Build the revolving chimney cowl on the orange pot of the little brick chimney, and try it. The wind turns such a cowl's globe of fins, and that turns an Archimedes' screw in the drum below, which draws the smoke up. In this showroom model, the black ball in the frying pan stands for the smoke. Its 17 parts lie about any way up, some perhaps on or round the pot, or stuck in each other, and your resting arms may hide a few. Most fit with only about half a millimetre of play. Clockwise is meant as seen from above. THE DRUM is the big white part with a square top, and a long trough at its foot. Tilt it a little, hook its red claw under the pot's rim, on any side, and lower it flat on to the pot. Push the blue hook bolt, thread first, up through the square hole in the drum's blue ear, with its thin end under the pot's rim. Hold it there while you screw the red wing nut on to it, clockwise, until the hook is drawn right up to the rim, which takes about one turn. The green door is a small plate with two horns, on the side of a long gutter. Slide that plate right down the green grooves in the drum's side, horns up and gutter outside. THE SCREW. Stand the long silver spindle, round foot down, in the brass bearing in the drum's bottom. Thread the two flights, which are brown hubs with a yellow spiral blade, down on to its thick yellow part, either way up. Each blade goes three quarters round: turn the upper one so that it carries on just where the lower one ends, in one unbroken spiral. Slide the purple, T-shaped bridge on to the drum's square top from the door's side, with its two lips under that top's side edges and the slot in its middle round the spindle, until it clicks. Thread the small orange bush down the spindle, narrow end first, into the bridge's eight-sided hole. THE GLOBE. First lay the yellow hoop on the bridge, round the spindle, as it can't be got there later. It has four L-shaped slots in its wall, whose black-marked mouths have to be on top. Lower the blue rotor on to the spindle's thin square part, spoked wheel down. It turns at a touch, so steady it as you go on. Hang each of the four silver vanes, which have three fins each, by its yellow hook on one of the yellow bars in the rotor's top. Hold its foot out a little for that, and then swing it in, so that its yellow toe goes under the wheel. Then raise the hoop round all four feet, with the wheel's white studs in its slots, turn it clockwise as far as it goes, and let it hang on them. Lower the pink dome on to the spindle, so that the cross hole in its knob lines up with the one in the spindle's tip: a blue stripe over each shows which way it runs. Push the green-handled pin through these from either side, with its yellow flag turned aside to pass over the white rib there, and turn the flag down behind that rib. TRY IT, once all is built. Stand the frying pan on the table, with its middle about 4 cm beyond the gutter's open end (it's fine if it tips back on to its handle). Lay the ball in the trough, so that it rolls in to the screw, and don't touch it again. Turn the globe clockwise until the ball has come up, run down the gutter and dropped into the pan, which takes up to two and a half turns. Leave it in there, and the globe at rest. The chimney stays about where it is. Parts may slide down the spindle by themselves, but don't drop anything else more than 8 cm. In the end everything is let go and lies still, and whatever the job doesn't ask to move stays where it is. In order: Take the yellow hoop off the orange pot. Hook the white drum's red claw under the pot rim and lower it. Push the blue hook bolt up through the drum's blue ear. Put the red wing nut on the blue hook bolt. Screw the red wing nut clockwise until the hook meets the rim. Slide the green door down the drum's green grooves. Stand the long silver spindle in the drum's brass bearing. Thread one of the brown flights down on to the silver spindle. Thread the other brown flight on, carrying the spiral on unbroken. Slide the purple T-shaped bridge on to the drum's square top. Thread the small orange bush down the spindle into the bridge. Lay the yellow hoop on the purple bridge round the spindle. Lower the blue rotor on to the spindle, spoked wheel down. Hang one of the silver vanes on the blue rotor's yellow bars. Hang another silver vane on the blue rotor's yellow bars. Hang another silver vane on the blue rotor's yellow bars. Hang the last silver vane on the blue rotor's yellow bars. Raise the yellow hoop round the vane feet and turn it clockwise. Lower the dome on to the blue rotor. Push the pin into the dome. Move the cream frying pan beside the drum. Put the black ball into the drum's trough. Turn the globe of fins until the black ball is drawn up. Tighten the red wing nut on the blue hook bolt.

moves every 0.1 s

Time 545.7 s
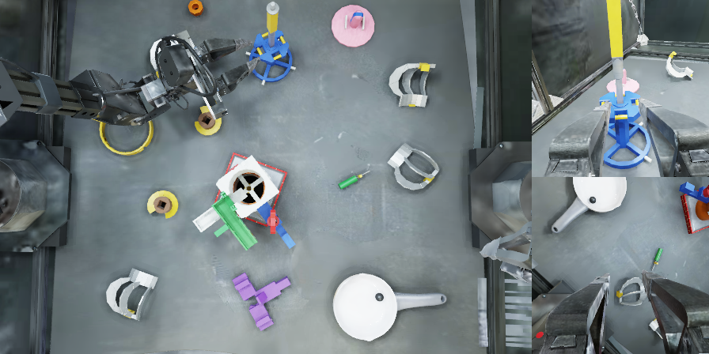C586 R575624234459589482422475557030 L498658318589500545545500411025

L510495516500497498500
L509496514
L510496512
L511495511500499498500
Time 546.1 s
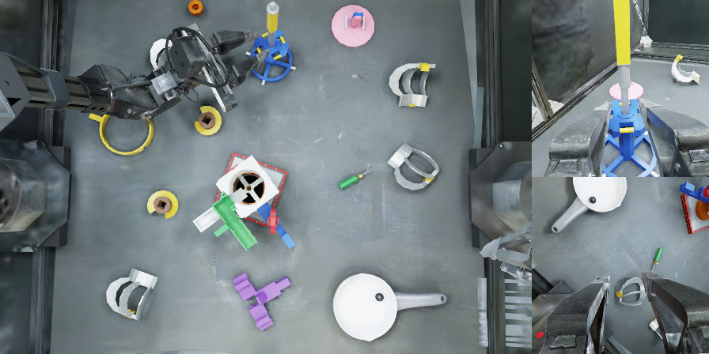C586 R575624234459589482422475557030 L501657321589500547547500411025

L508496507
L508496506
L508496507
L508495508
